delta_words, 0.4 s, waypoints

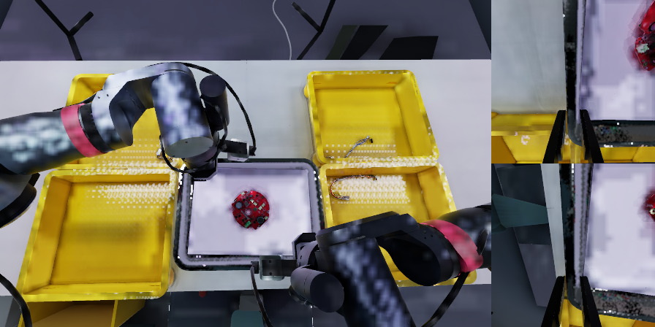R 136 513 -80, 0 99 -11, -1 11 99, 18. L -89 511 160, 0 100 0, 2 0 -100, 16. Camera 619, 2 96 29, 100 -2 0

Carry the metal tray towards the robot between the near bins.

R down 60 near 18 tipaway 0 close 18 L left 2 down 62 near 21 tipaway 0 close 16
